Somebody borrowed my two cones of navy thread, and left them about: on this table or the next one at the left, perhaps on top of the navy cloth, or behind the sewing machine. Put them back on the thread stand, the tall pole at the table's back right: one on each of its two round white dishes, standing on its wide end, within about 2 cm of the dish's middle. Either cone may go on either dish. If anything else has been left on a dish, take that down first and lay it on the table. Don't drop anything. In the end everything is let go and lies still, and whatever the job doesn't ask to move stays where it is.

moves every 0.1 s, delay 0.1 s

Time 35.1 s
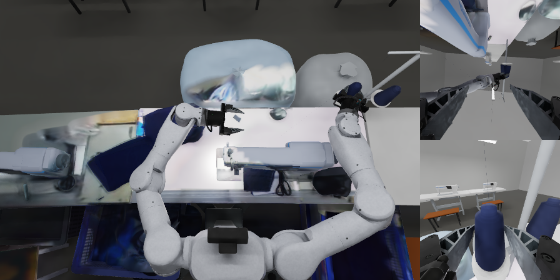C575 R645748369545528585588503453050e613697244 L525749335598515490509508599077e426738271

R500507497
R500506498
R501506498
R501504499
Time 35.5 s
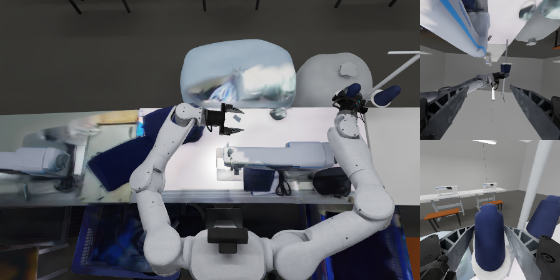C575 R645749369545528585588503453050e613698243 L525749335598515490509508599077e426738271

R501504499
R500505499
R500506499
R500504499
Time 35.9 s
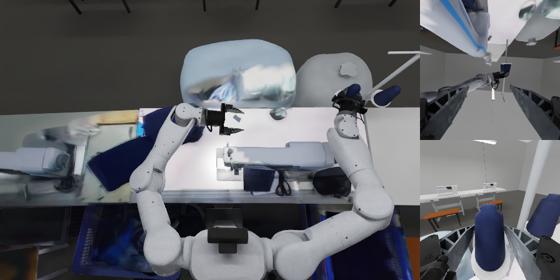C575 R645750369545528585588503453050e613698244 L525749335598515490509508599077e426738271

R501504499
R501505500
R500506499
R500505499
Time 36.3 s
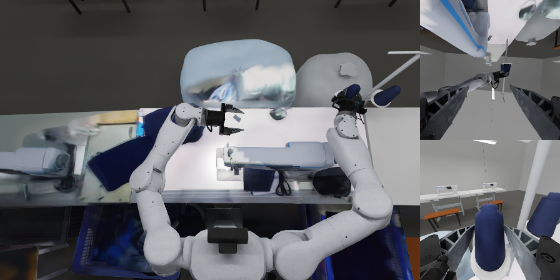C575 R645751369545528585588503453050e613698244 L525749335598515490509508599077e426738271

R500500500
R500500500500500500490
hold
hold
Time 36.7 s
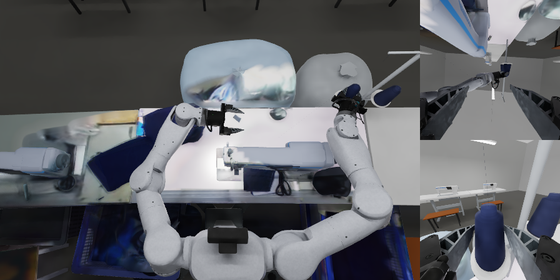C575 R645751369545527585588503453050e613698244 L525749335598515490509508599077e426738271

hold
hold
R500501499500500500516
R500501499500500500516
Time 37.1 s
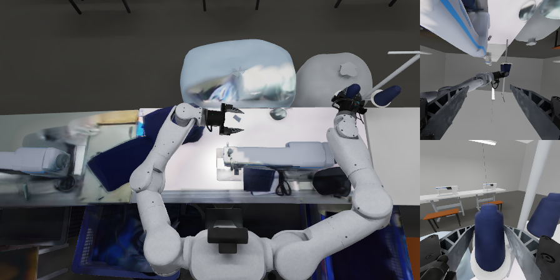C575 R645751369545527585588503453051e613698244 L525749335598515490509508599077e426738271

R500501500500500500512
hold
hold
hold
